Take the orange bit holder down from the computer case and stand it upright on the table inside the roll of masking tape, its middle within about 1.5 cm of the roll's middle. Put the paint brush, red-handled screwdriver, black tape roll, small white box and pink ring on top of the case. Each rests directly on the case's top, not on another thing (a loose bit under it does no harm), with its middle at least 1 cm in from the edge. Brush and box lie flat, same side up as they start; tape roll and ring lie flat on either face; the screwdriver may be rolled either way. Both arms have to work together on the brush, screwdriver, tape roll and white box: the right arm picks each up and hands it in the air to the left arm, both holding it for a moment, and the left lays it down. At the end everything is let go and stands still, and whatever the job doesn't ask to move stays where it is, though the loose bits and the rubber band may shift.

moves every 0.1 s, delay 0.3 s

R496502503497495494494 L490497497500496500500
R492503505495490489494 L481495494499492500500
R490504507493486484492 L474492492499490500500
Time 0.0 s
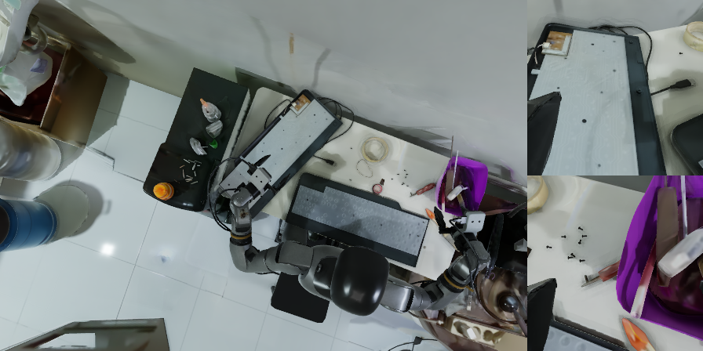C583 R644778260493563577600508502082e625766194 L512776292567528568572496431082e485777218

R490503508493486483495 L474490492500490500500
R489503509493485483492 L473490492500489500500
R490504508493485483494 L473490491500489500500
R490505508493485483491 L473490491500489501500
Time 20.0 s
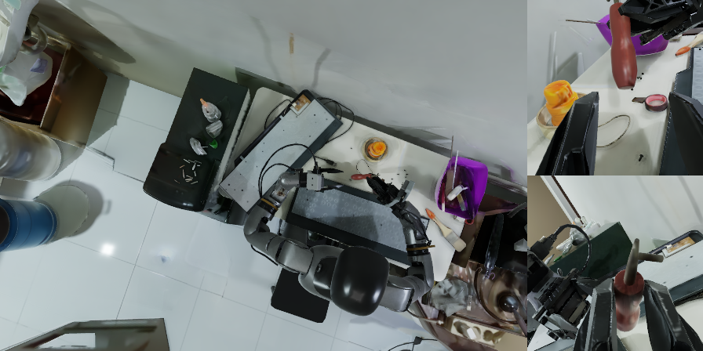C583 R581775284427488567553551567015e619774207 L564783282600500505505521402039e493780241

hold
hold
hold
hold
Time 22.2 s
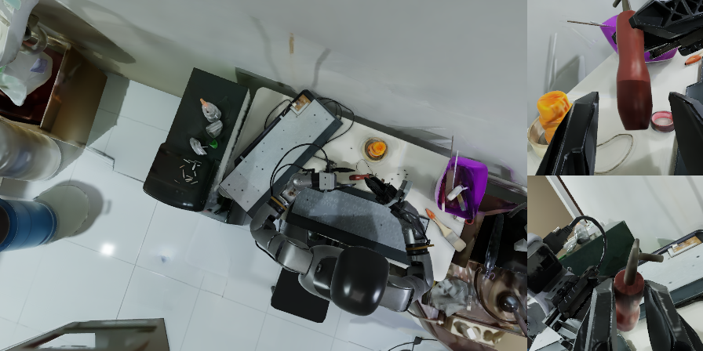C583 R579775284425488565552551569015e619775207 L573782283600500508508518402031e498782244

L502500500500500500482
L502500500500501500482
hold
hold
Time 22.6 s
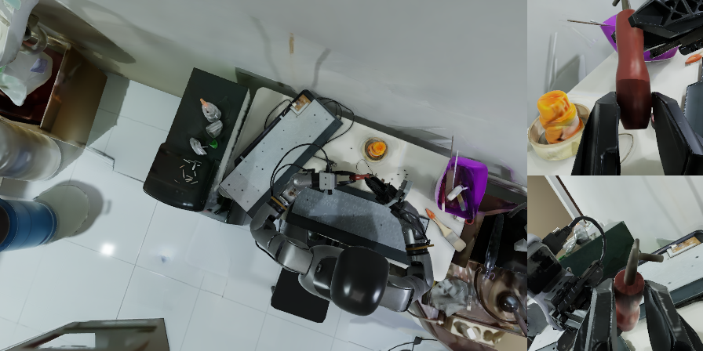C583 R579775284426488566552551568015e619775207 L573782283600500508508518402019e498782244

hold
hold
R499500499500499500516
R499500499500499500516
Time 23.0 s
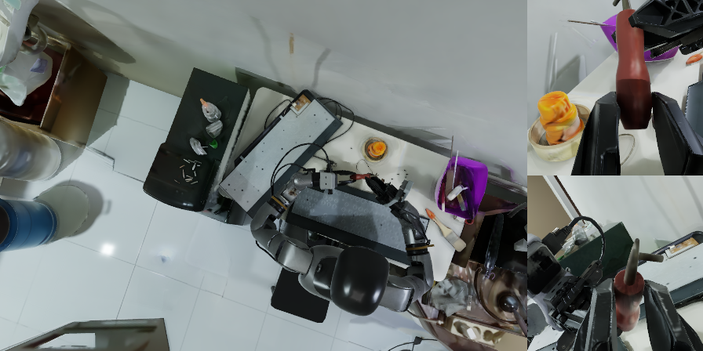C583 R579775284426488566553551568015e619775207 L574782284600500508508518402019e499782244

R499499500500500500512
R502499503 L498499502
R502499502 L498500502
R502499502 L499499502
R502499501 L499499501
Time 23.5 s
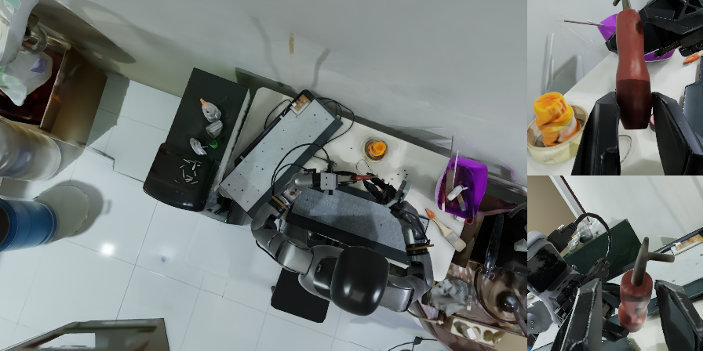C583 R578775283425488565551551569030e619775207 L574782283600500507507518402019e499783244

R508501495 L491500504
R514502490500500499500 L483500508500498500490
R521504483499499496500 L471498508498495501490
R523504481497498493500 L463496504496493502490
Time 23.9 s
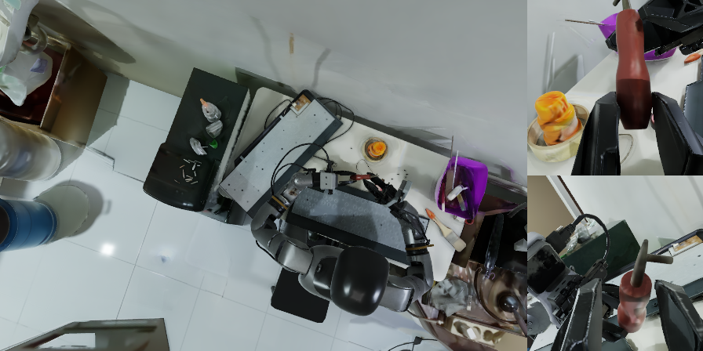C583 R579775283425488565552551569030e619775207 L574783283600501507507518402019e499782244

R524505479496497492500 L460493501495492502490
R516503486497498495500 L474491501497494500490
R517504486496498494508 L474491500497493500490
R520506483495497491508 L468491499497492501490
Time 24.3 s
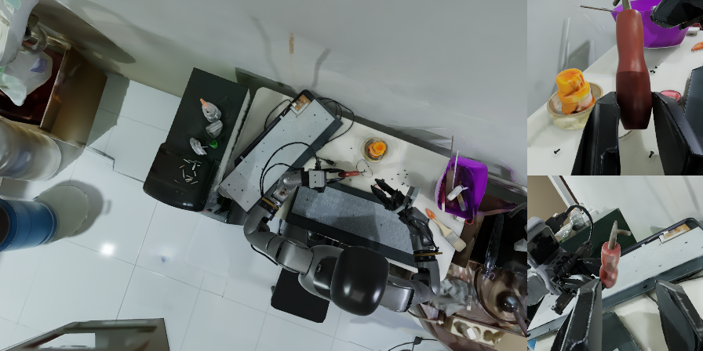C583 R585777279424494565555549568030e622771202 L565783286599504512511516402019e493780242

R524508480493496488505 L461492499496490502490
R524508480493496488505 L461488500496490501490
R525510480493496487505 L460488500496490501490
R526511480493497487500 L461488500496490502490
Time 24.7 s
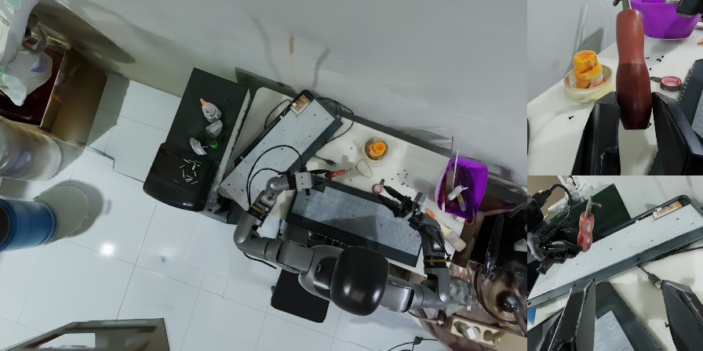C583 R593779272422507562558546568037e626765198 L552782285597508522521511403019e485775235

R528511480493498486505 L460489499496490502490
R529510480493498486500 L459489499496489503490
R529509481493498486500 L459489500496489503490
R530509482493498486500 L459489500496490504490
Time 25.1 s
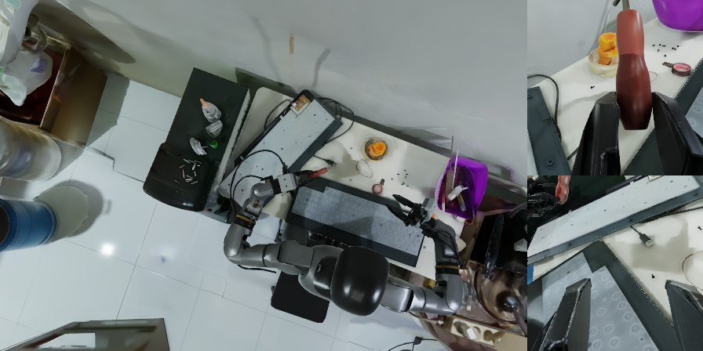C583 R600782264421524556560542568043e629758194 L538779285593513533533506406019e479768226

R531510482493498486500 L458489500496489504490
R531510483493498486500 L457491501495489505490
R532510483493499485507 L456491501494488505490
R533510482493499485507 L455492500493488505490
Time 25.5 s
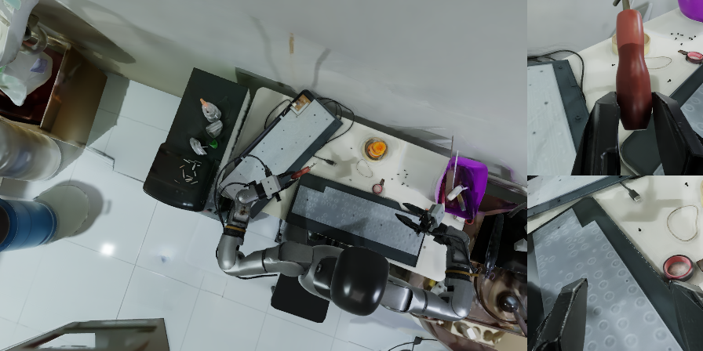C583 R608785258423539550563538567046e631752192 L526777284589518542543502410019e476762220

R533510483493499485500e500493498 L456492500494488505490
R534511483493500485500 L455492500494487505490
R536509484493500485500 L454493500493487506490
R536508483493500485500 L454493499493487506490
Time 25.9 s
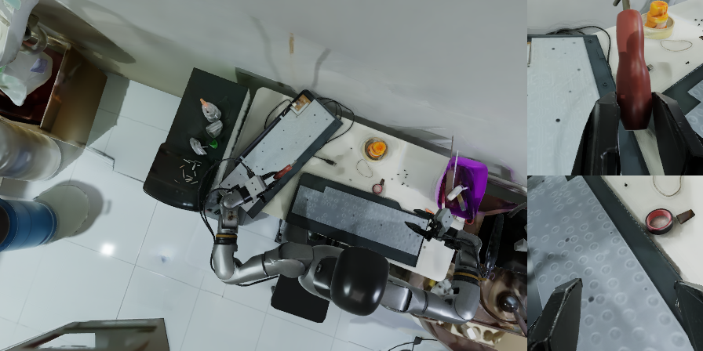C583 R617787253429555544566532568052e632747192 L512774284582527551553499415019e475756214

R536508484493500485500 L454492499493487506490
R536509483493500485500 L453492498492486506490
R536508484493500485500 L453492498492486507490
R537508483493501485500 L453492498492486507490
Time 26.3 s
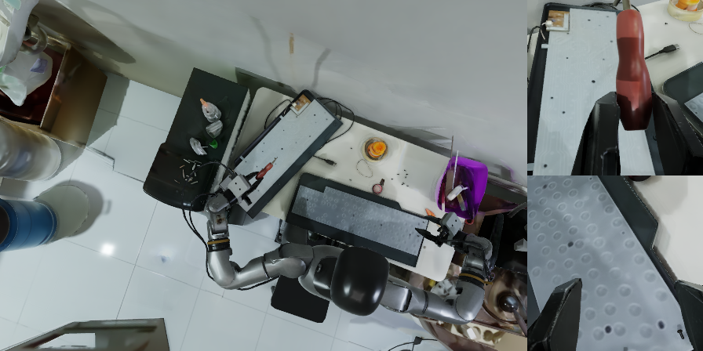C583 R628791247439571536569524568053e632746192 L496772283571537560566496425019e474750211

R537508482493501484500 L452492498492486507490
R537508482493501485500 L452494498491486508490
R537507483493501485500 L451493497491486508490
R537507483493501485500 L451493496491486508490
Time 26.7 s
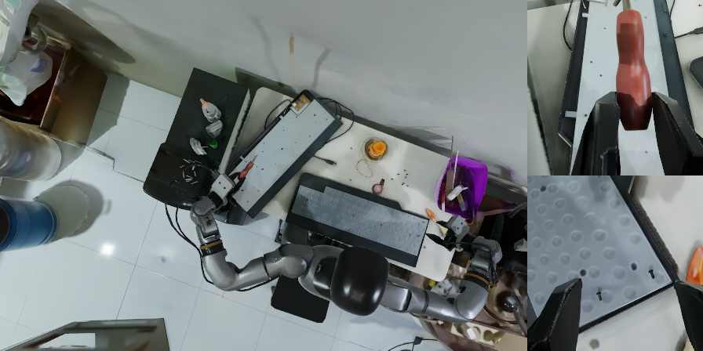C583 R637794243450581531571518568053e632745193 L483770283561547564574495433019e474745211

R532507483493501487500 L455494496493487507490
R528506485494501489500 L460495495494488506490
R525505487495502490500 L466496495494489506490
R522505488495502492500e501496505 L470496495494490505490
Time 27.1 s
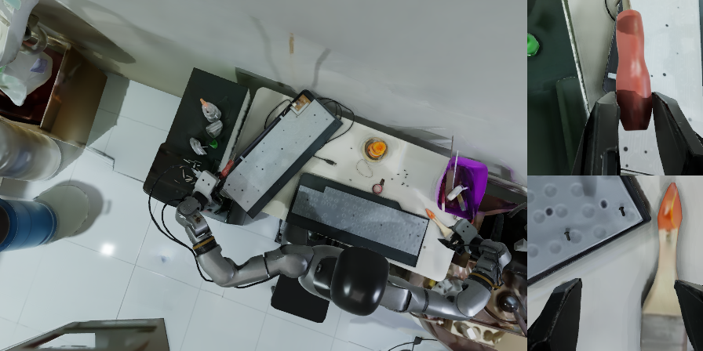C583 R650797238466591524572509569053e632745195 L467767283546559566584496445019e473740215

R519504489496502493500 L475497495495492504490
R516503489496503495500 L478497495496493503490
R514502489497503495500 L481498495497494503490
R514500491498503495500 L483498495497494503490
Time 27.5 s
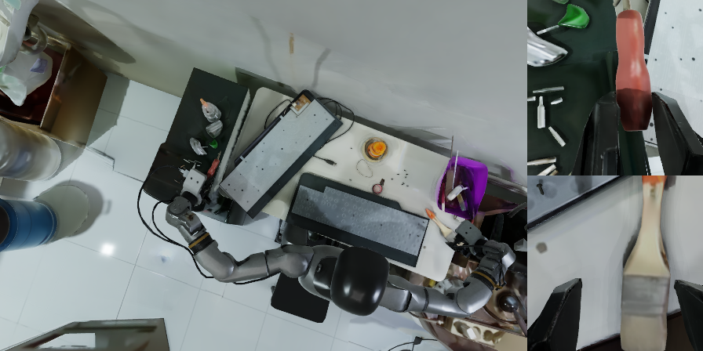C583 R656798236475595519572505570053e633745197 L458766283536565566589498454018e473737219

R510500492498502497500 L487499495498495503490
R511500492498503497500 L487500495497496503490
R511500493498503496500 L486500495497496502490
R511501492498502496500 L484500495497495503490
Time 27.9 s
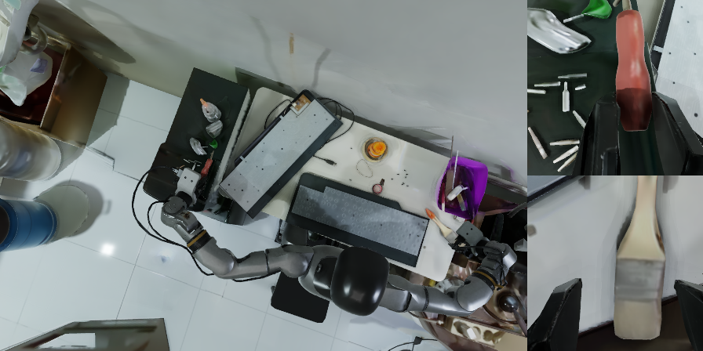C583 R659799234479596517572503569053e633745198 L454765283532568566591499458018e473736222

R510500493498502497500 L486500494497495502490
R508499494498503498500 L490501495497496502490e501493502
R506500494498503499500 L493501495498497501490
R505500493498503499500 L495500497
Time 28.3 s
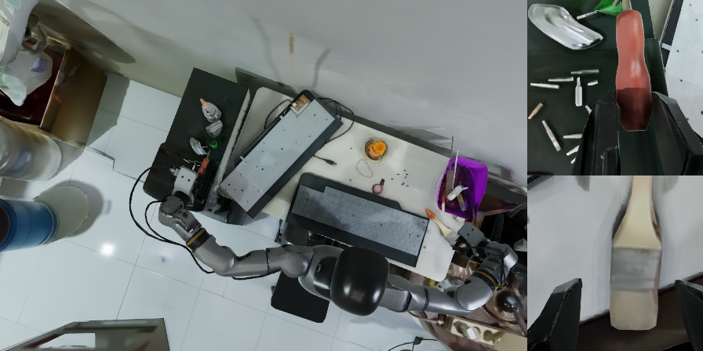C583 R661800233482597517572501570053e633745198 L451765283530569566591499460018e473735223

R505499494499503499500 L494500497
R505499494499503499500 L493500496499497501490
R504499495 L496500497
R504499496 L497500498
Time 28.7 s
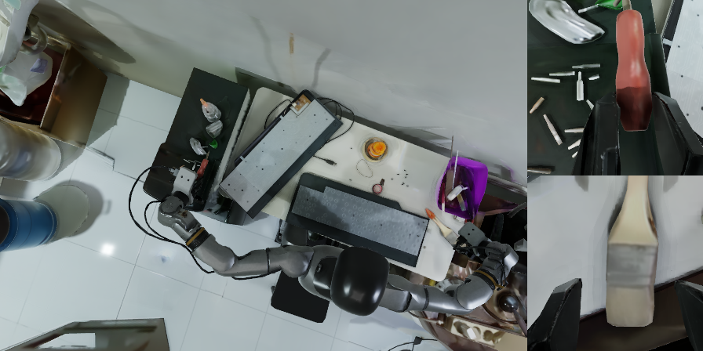C583 R661800233483597516572501569053e633745198 L451765282529570565592499460018e474734224

R502500498
hold
hold
hold
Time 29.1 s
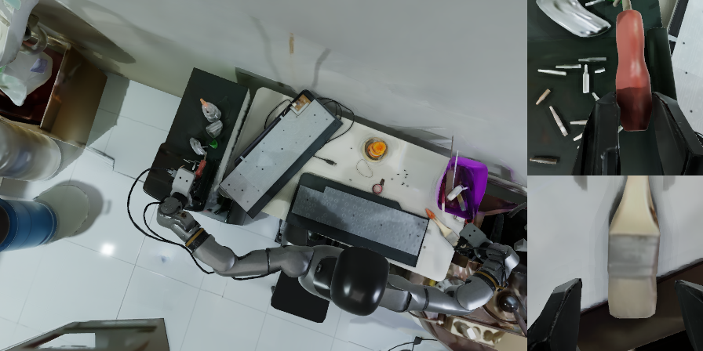C583 R663800232484597515574501568053e633745198 L450765281527571565592500462018e474734224

R501509501496495496500 L501510502
R502517501493493493500 L502517504
R503518501493492492500 L503519504
R502517500493493493500 L502518502
R501515501495495495500 L502515502
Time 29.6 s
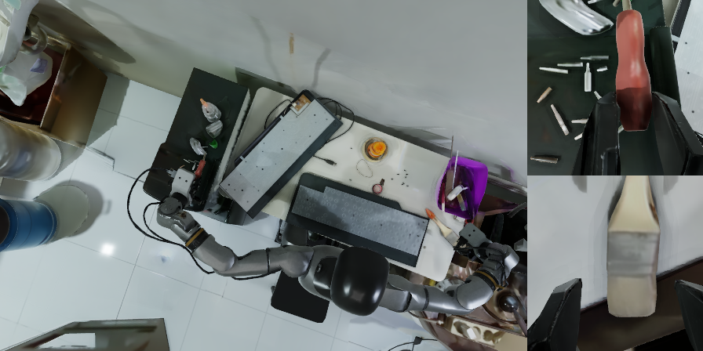C583 R663800232485598515573501568053e633745198 L449765281527571565593499463018e474734224

R501514502496496496500 L502513502
R501511502496496496500 L502510502
R501508502497497497500 L501508501
R500508500498498498500 L501507501
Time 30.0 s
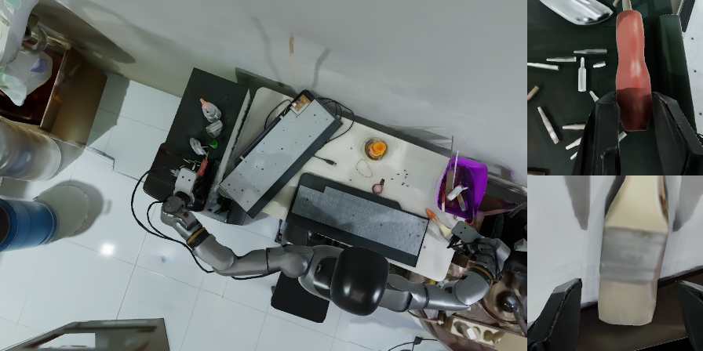C583 R664806232492600506568501574053e633747201 L450771283527571565593499463018e473737224

R499509501 L501507501
R500509501 L501507501
R500508500 L501505501
R500504501500499499460 L501503501501501500514
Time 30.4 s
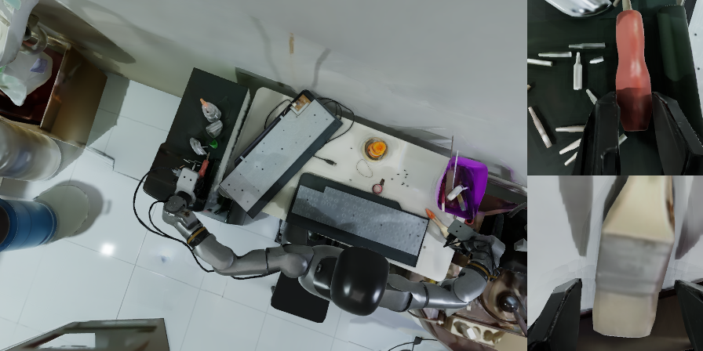C583 R664809232495600502565501576053e632749202 L450775283527571565593499463018e473738224

R499502502500499499460 L501503500500501500511
R499501502500499500461 L501502499499500500508
R500501500499500500462
R500501500499500500463
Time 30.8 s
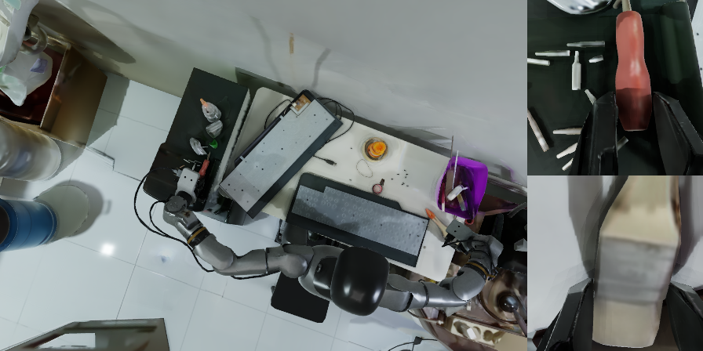C583 R664811232496600502565501576038e632750203 L450776283527571565593499462024e473739224

R499501501500500500463
hold
hold
hold
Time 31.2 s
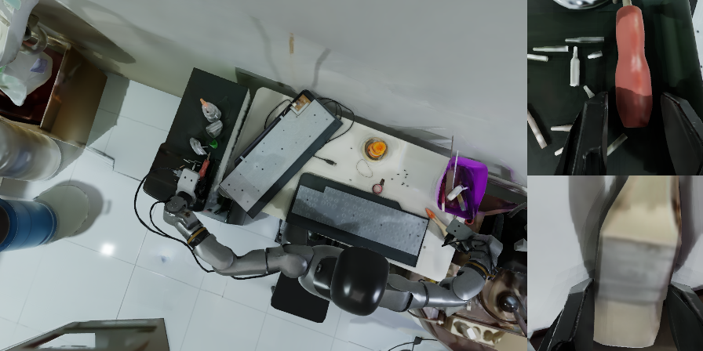C583 R664811233496600502565501576038e632750203 L450776283527571565593499462028e473739223

hold
R499493499 L499492498
R499486497 L498483495
R495477495 L501478494501502501500
R491471496502499501490 L506476495502504501500
R478475506503496502490 L517482498502508501500
R467481517505494503490 L526488500503512502500
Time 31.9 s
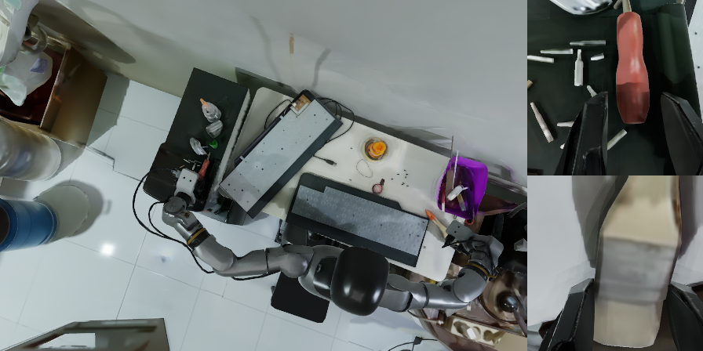C583 R664810231497600500564502577038e632749202 L450774282526571565593499463028e473737223

R462484522505493503490 L532491501503514502500
R473488517504495502490 L524494502502511502500
R473490518504495502490 L523496502502510502506
R471490519505494502490 L525497502503511502506
